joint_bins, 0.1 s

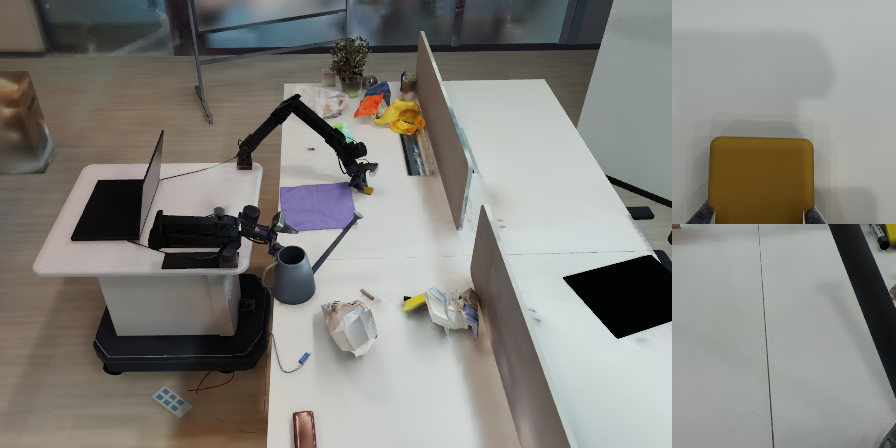R joints 2 4 2 -13 6 8, 238 -309 100, 95 -5 -30, -7 -99 -8, 88. L joints -22 129 97 -24 -1 0, 519 121 13, 48 -17 -86, -33 -94 0, 34. Camera 355 -2011 1601, 2 77 -64, 100 -2 0

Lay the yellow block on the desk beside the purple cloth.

128 128 128 128 128 128 253 128 128 127 129 128 128 78
